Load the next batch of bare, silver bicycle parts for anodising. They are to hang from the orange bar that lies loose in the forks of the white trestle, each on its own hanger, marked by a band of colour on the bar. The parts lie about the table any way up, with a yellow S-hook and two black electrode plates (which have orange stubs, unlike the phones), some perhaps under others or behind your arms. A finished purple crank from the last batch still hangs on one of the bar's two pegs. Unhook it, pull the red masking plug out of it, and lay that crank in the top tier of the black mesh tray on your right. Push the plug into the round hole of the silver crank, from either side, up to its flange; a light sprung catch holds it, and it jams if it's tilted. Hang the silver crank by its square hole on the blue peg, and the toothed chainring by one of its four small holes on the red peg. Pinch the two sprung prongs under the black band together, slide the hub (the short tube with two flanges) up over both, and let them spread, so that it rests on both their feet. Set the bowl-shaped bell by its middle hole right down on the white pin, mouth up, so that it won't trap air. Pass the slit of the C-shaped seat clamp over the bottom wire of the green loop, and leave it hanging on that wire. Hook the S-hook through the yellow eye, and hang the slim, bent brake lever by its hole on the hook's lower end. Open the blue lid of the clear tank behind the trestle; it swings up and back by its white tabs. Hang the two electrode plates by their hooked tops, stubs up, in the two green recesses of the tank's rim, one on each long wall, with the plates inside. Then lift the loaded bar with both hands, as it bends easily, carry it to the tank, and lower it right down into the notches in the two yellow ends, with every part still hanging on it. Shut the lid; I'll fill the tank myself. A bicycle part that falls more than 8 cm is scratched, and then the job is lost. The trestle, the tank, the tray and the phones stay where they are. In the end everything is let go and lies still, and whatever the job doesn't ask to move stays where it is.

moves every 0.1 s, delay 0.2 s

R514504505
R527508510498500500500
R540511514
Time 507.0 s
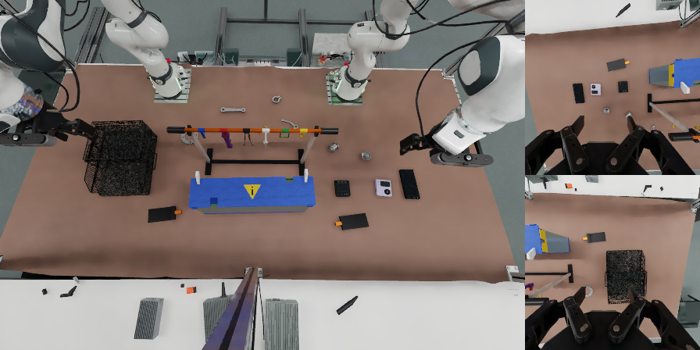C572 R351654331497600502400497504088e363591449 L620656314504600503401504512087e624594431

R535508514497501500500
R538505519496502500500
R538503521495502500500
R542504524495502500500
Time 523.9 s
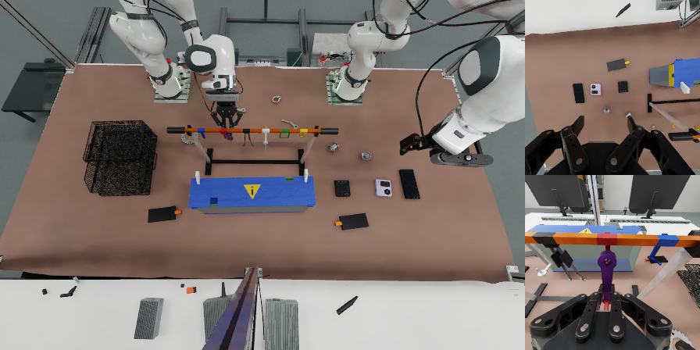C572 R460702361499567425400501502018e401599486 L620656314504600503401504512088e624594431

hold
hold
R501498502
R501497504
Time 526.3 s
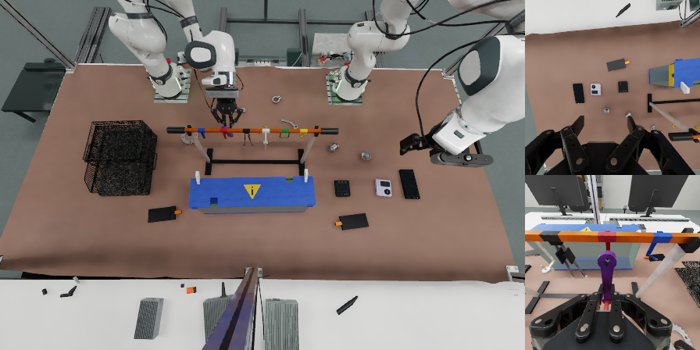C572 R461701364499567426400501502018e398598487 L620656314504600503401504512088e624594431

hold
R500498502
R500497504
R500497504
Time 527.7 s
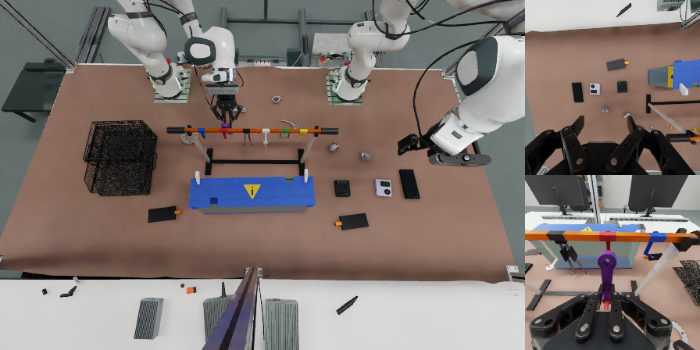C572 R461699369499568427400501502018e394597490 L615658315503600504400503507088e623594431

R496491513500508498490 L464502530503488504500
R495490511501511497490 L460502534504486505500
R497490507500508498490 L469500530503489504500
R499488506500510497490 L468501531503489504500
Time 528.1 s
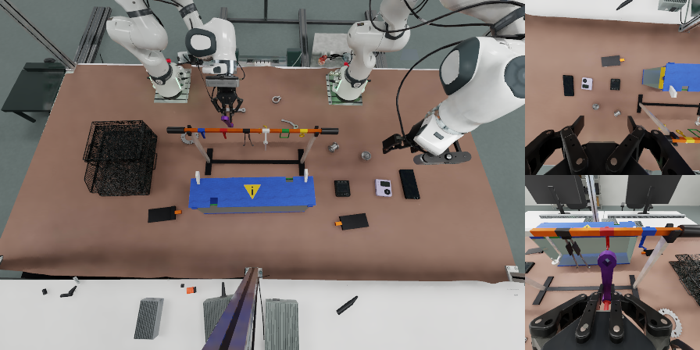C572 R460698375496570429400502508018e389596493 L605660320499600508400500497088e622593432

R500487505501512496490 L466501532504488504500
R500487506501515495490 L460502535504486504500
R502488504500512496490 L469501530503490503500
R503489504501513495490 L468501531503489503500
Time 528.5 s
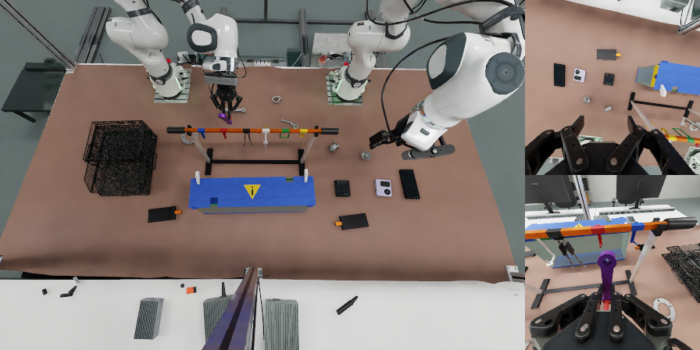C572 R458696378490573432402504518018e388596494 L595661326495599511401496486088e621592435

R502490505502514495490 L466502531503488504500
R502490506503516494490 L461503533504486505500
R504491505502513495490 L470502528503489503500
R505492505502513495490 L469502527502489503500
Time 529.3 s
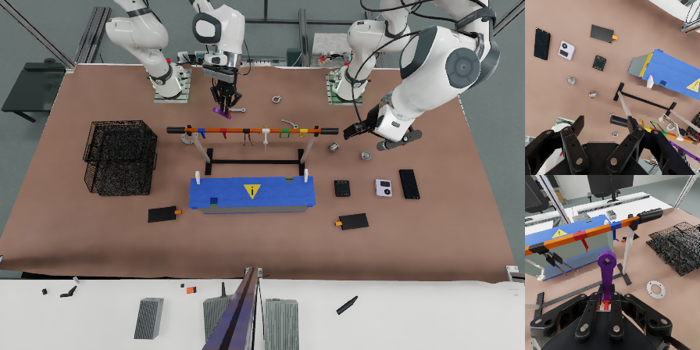C572 R456692382479577440410509543018e387596495 L575663339486598517406493465088e620591440

R506494507503515494490 L467502527502487504500
R505494507504517494490 L461503530502485505500
R506494503502513495490 L471502525501489503500
R506493503502514495490 L470503526501489503477
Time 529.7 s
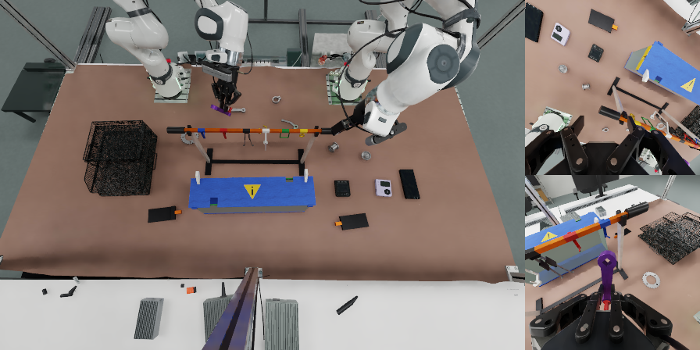C572 R456691385474580446417510555018e387596494 L565664344482597518411492455088e619590443

R505494502503515494490 L467502527502487504477
R504493503504518494490 L461503529502485505477
R505493500503514495490 L471502524501489503494
R505493500503514495490 L471502526501488503479
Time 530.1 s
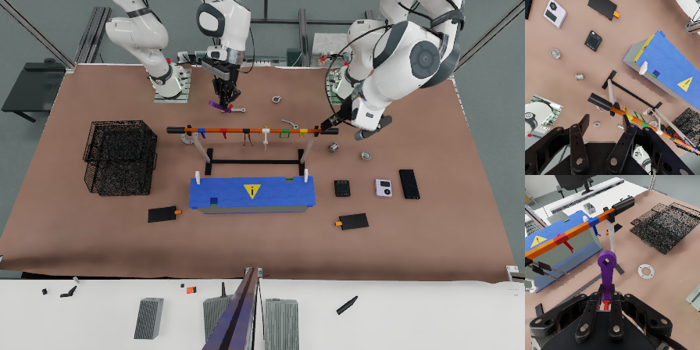C572 R455690388471583453425511565018e387595493 L555666350477595519417491445064e619590446

R504493501503515495490 L468502527502487504479
R503492502503518495490 L463502529503485504480
R504493499502514496490 L472502524502489503500
R505492499502515495490 L471502525502488503500
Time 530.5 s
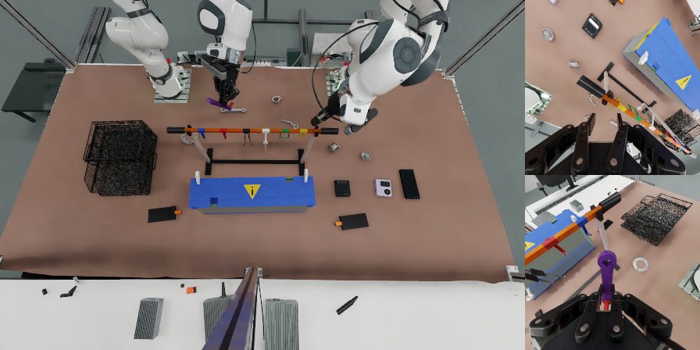C572 R455689391469586460434511575018e387595491 L545667356472594519423490436043e618589449

R504493500503516495490 L469502526502487504500
R503492502503518495490 L464503529502485505500
R504492499502514496490 L473502524501489503500
R504492500502515496490 L472502525501488503500
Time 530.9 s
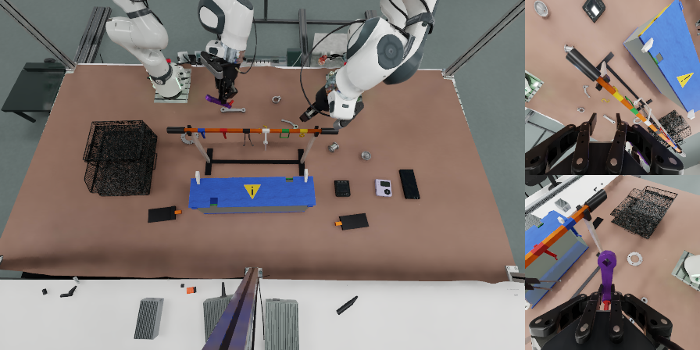C572 R454688393468589468445510583018e388595490 L535668362468593519431491428043e618589451

R504492501503516495490 L470501526502487503500
R503491502503519495490 L464502528503485504500
R504492499502515496490 L474501524502488503500
R503491498502515496490 L473502524502488504500
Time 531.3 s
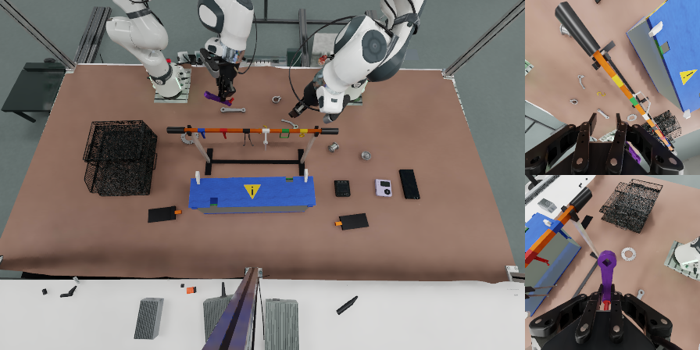C572 R454686396467591475456509589018e388594489 L525670368464591518439491421043e617589453

R503491499503516495490 L471501525502487504500
R502490501503519495490 L466502527502485504500
R501490498502515496490 L475501523502488503500
R501490498502516496490 L473501524502488503500
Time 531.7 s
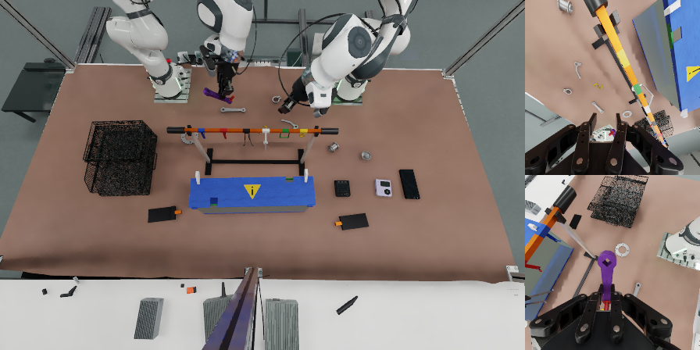C572 R454685398468593483468507595018e388594488 L515671374459590516448492415043e616589455

R501490499503517496490 L472501524502487504500
R500490501503519495490 L467502526503485504500
R501490498502515496490 L475501523502488503500
R500490498502516496490 L474502524502488503500
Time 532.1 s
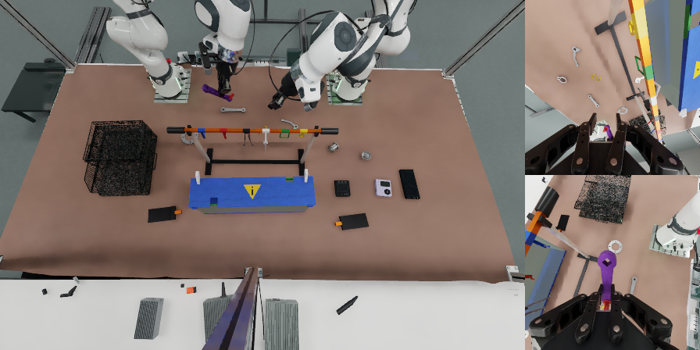C572 R454684401470595491481504598018e388594487 L505672380455588514458493409043e615589456

R500490499503517496490 L471502523503487504500
R499489501503519496490 L466503525503485504500
R499490498502515497490 L474502520503488503500
R500491495500511499490 L472503521503488503500
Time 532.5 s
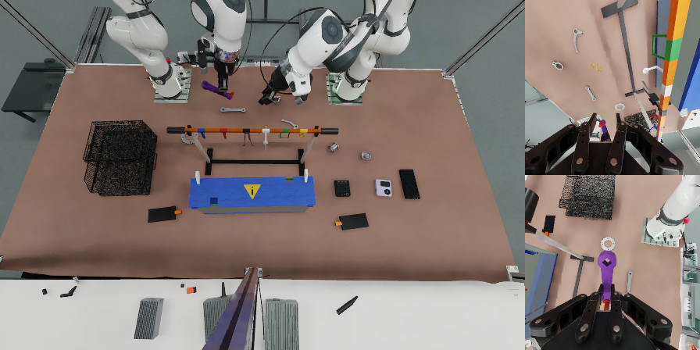C572 R454683403474597499494500600018e388594487 L495673386451586511469495405043e614589457

R500492493499508500490 L469504520504488504500
R501494493498506500490 L465505520504487504500
R501494493498505500490 L469506518504489504500
R500494493498505500490 L471507516504490503500
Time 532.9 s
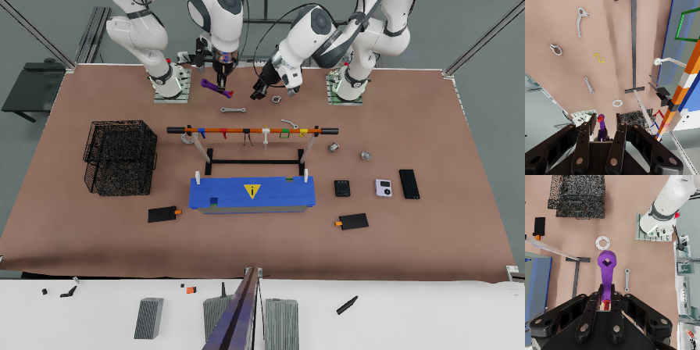C572 R454682404475597501499498600018e388594486 L487673393448585508479496402043e613589458

R500495493499504501490 L475506512503491503500
R499496494 L477506510503492503500
R500498496 L479505509502493503500
L482504508502494502500
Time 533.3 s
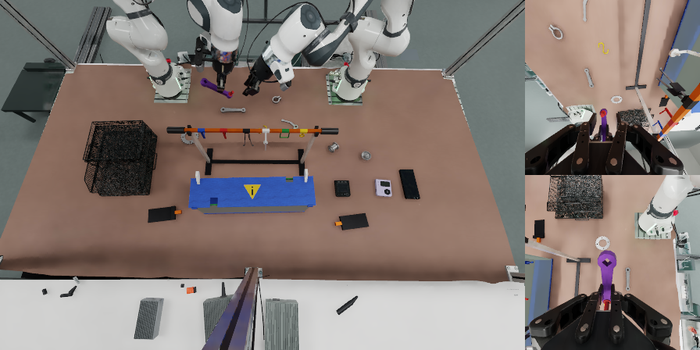C572 R453681402475597502503499600018e388594486 L480675397445583505488498401043e612590457

L485504507502494502500
L487503506502495501500
L488503505501495501500
L488503504501496501500
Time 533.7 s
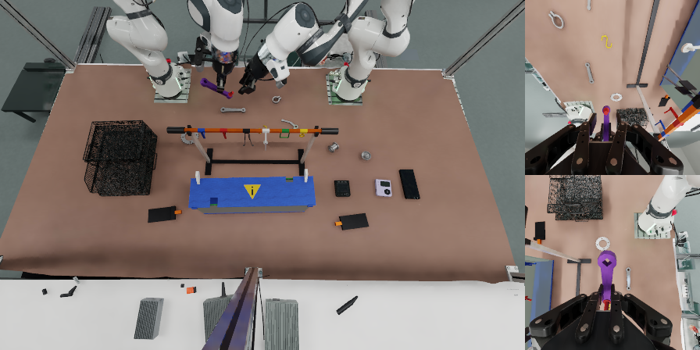C572 R454681402475597502504499600018e389594486 L476675400443582504492500400043e610590456

R498500498 L487503504501496501500
L490503502
L492503501
L494502500
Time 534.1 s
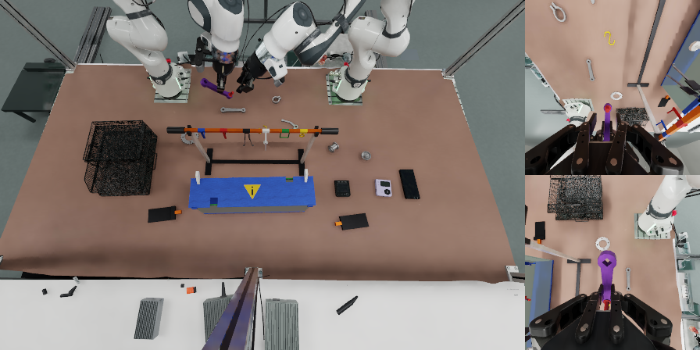C572 R454681402475597502504499600018e388594485 L474676401442581504495501400043e610590456

L495502499
L495501499
L495501499
L495501500
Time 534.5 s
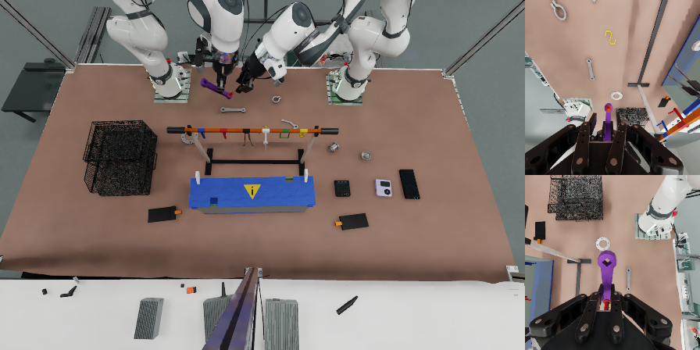C572 R454681402475597502503499600018e388594485 L473676401442581503496501400043e609590456

L496501500
L497500500
L498499499
hold
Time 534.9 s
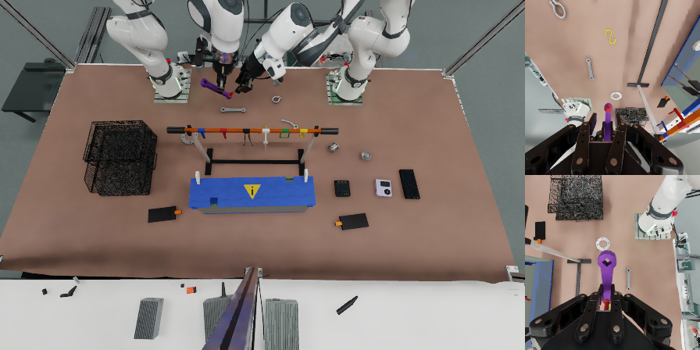C572 R454681402475597502503499600018e388594485 L472677401442581503497501400043e609590455

hold
hold
hold
hold
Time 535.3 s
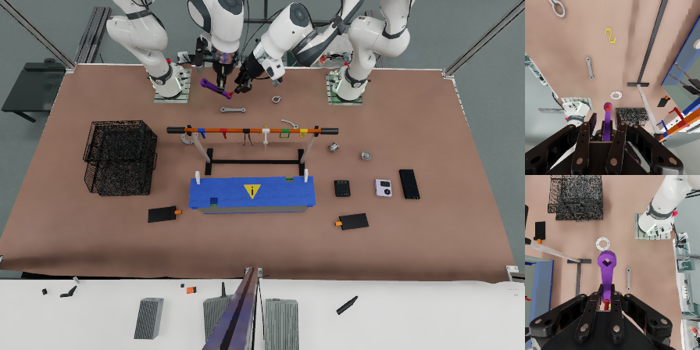C572 R454681402475597502503499600018e388594485 L472676401442581503497501400043e608590454

L496507500
L491512500
L487516500
L485516500
L486513500
L489510499
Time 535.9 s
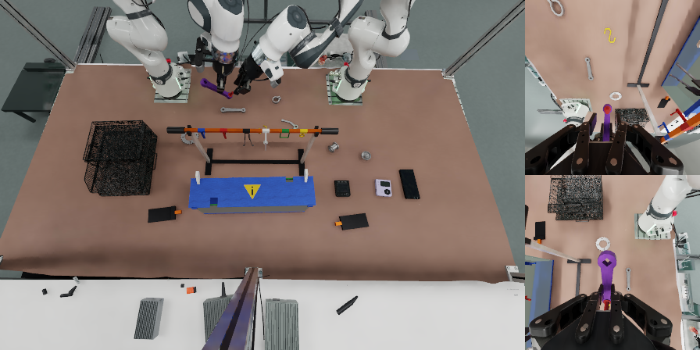C572 R454681402475597502503499600018e388594485 L470680401442582502497501400043e607591452

L491508500
L492507500
L492507501
L492507501
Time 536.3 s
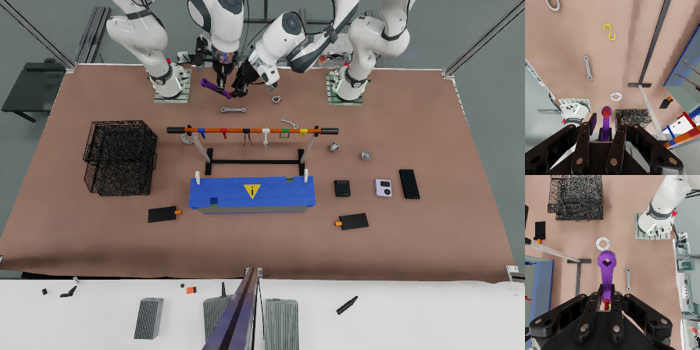C572 R454681402475597502503499600018e388594485 L467683401442582503497501400043e604592448

L494505501
L495503500
L497501500
hold
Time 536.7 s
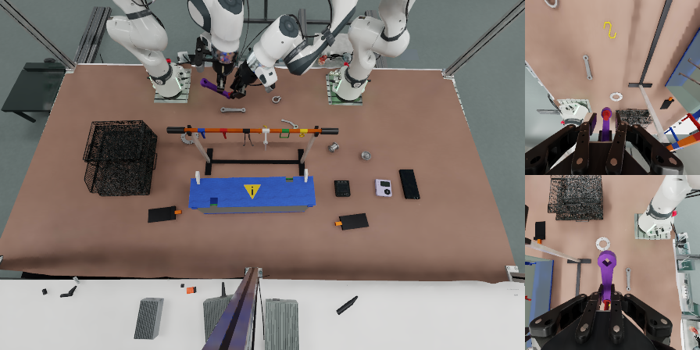C572 R454681402475597502503499600018e388594485 L466685401442582503497501400043e603593447

hold
hold
L498502501
L497504501
L497504500
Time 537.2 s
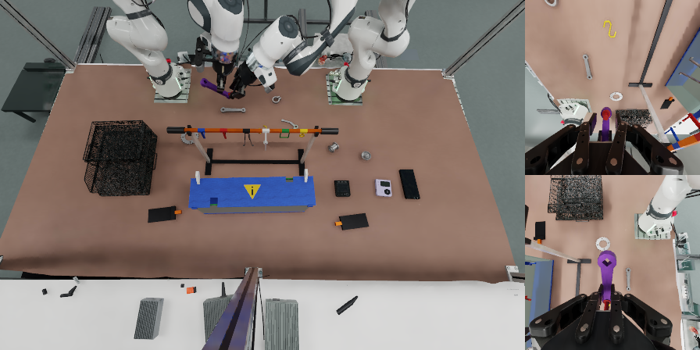C572 R454681402475597502503499600018e388594485 L465685401442581503497501400043e603593446

L498503500
L499502500
hold
hold
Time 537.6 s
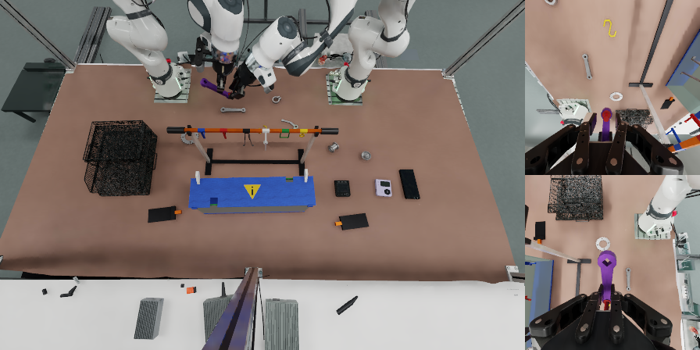C572 R454681402475597502503499600018e388594485 L465686401442581503497501400043e602593446

L499500500501500500460
L499500500501500500460
L500500500501500500460
L500500500500500500473
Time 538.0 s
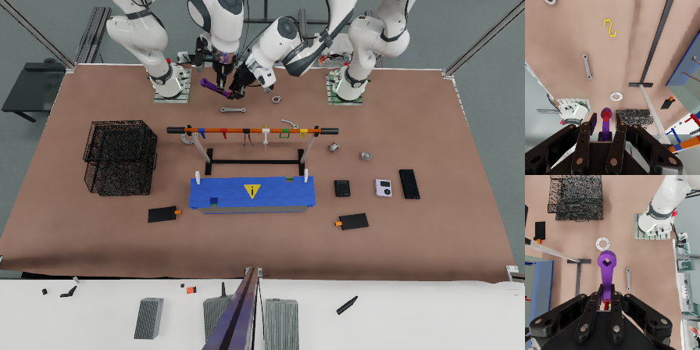C572 R454681402475597502504499600018e388594485 L464686401442581503497501400026e602593446

L501500500500500500489
L501500500500500500489
L501500500500500500489
hold
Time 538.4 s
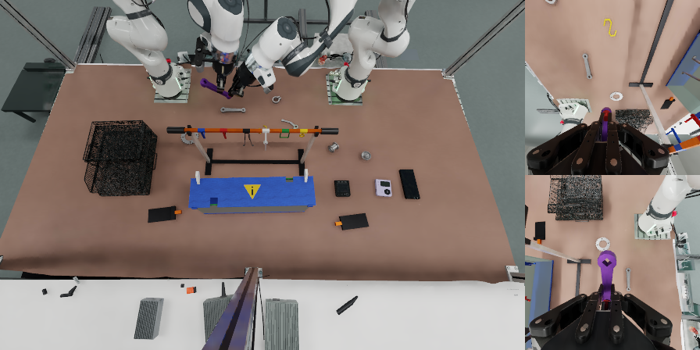C572 R453681402474597502504499600018e388594485 L464686401442581503497501400011e602593446

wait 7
L503497500
L505494500
L507492500
L509489500
L514483500
L518477500
L525468500
L531460500
L527466500
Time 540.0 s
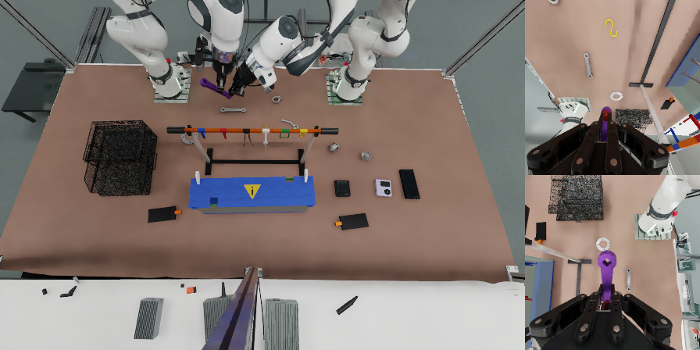C572 R453680402474597501504500600018e388594485 L466683401442581504498503400011e604592447

L523476502
L518489502
L515497502
L514500501
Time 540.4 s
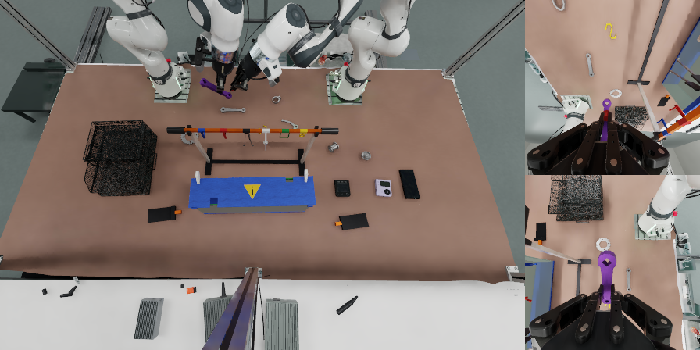C572 R453681402474597501504500600018e388594486 L469674401441581503498502400011e607591452

L513499501
L512498501
L510497501
L506497501
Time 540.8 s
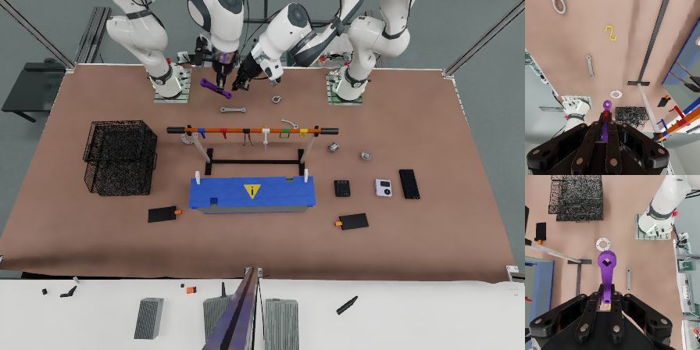C572 R453681402474597501504500600018e388594486 L471675401442581504497502400011e608591454

L503498501
hold
hold
L498502499
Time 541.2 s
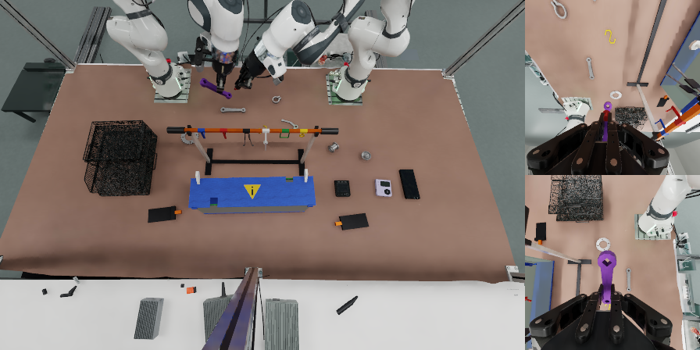C572 R453681402474597501504500600018e388594485 L473674401442581503497501400011e610590456

L497501499
L497501499
L497501499
L497501499
L497501499
L497501500
R488504496501498497490 L497501500
R474507492501496495490 L497501500
R461510489502495493490 L497501500
R465508492500496495490 L497501500
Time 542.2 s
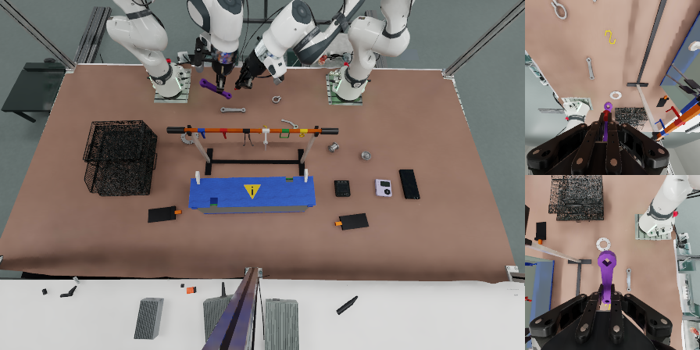C572 R452681401476597502502498600018e387594486 L473674401442582503497501400011e610590456

R462507494499496495490 L497501500
R461506495498495495490 L497500500
R456507494498495494490 L497499499
R464505496497496496490 L497498499
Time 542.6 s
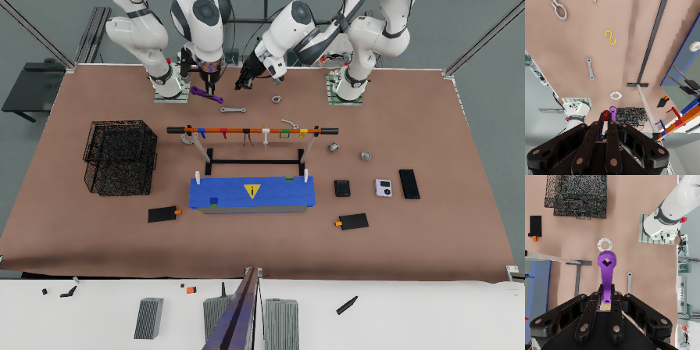C572 R441684397482598505497495600018e384593489 L473675401442582503497501400011e610590456

R463506496498496495490 L497498500
R462507496498495495490 L498499500
R456508495499495494490
R465506497499496495490
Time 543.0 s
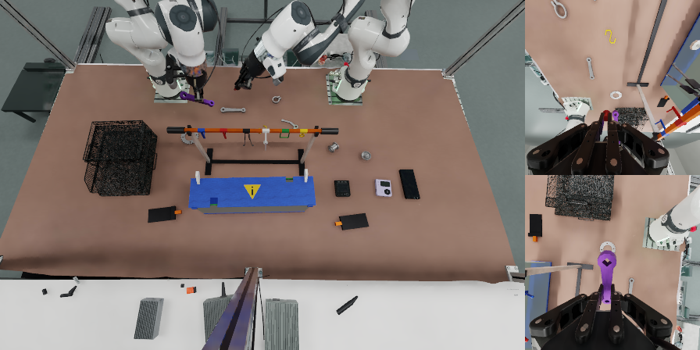C572 R430687394487599504492495600018e382594493 L472674401442581503497502400011e609590455

R464507497499496495490
R464507497499495494490
R459509495499494493490
R468506498499496495490
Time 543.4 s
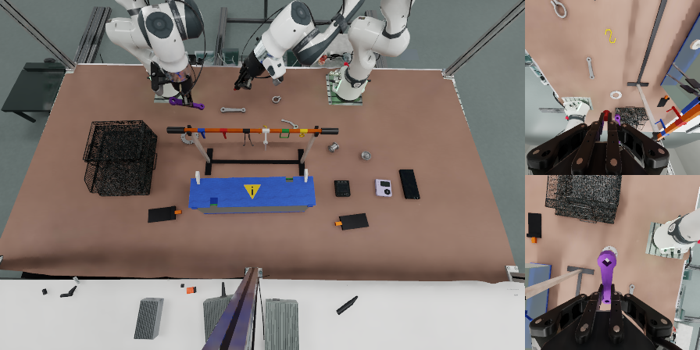C572 R419689391492600505487494599018e380594496 L472674401442581503497502400011e609590455

R467507498499496495490
R466507497499495494490
R461508495500494493490
R469506497499496495490
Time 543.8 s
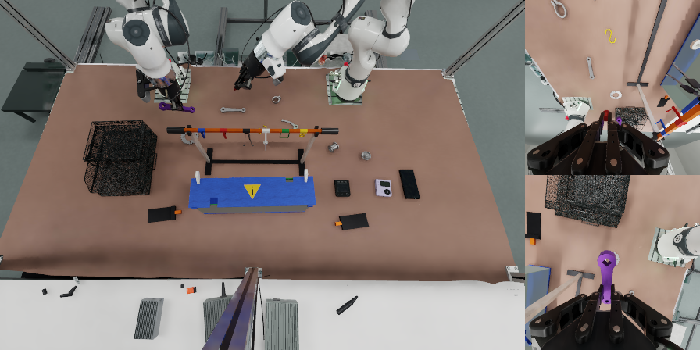C572 R408692388497600505482494598018e378594496 L472674401442581503497502400011e609590455

R467506496500496495490
R465507495500496495490
R458508492500495494490
R465507494500496496490
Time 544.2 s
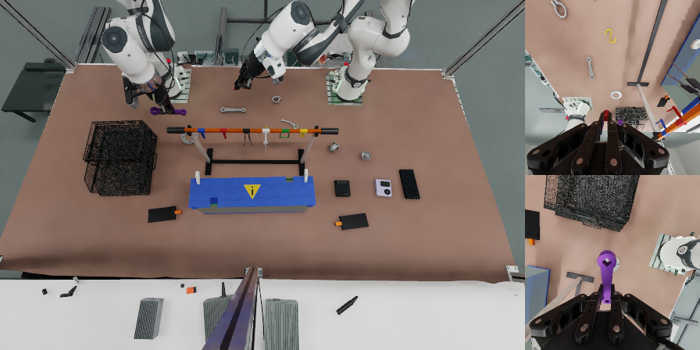C572 R398694386503600506477495597018e376594496 L472674401442581503497502400011e609590455

R463508492500496496490
R462510491501495496490
R457512489502494495490
R465511490502496497490
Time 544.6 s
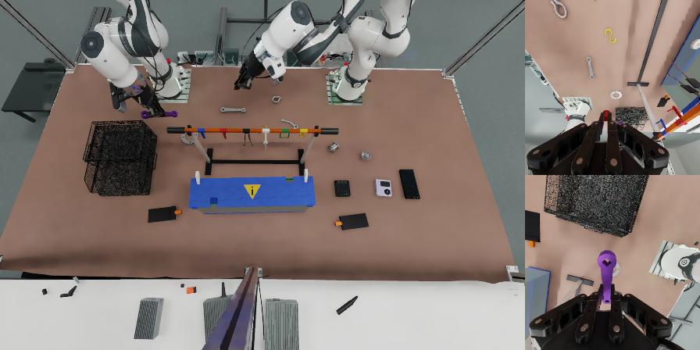C572 R388695384509599506472497596018e375593494 L472674401442581503497502400011e609590455

R462512489503495497490
R461513488503494497490
R455513486503493496490
R464510487503495498490
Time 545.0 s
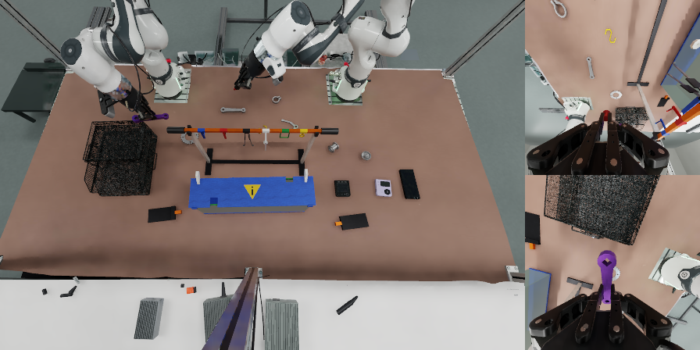C572 R377698382515599507468498595018e373592490 L472674401442581503497501400011e609590455

R462510485503495497490
R461510484503494497490
R455510483503493496490
R463508486503495498490
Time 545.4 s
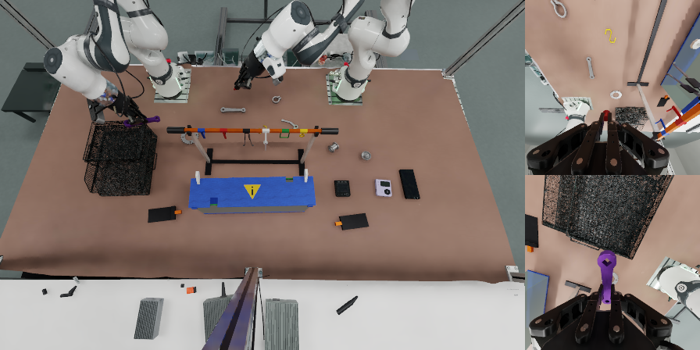C572 R367701379520598509463499593018e370590483 L472674401442581503497501400011e609590455

R461509485504495497490
R460510485504494497490
R455511485505493496490
R463509488505494497490
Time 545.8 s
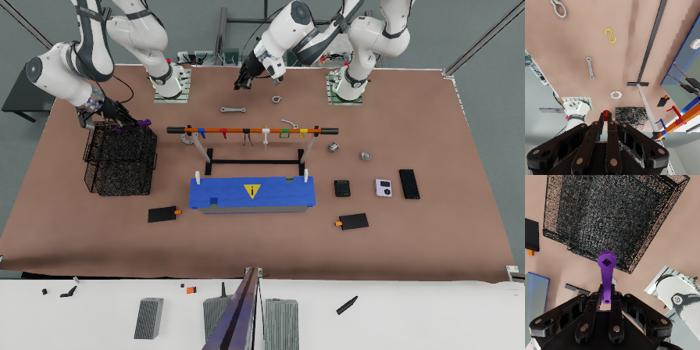C572 R356703376524597510459501591018e367589475 L472674401442581503497501400011e609590455

R461509489505494496490
R460509489506493496490
R455509488506492495490
R464507491505494496490
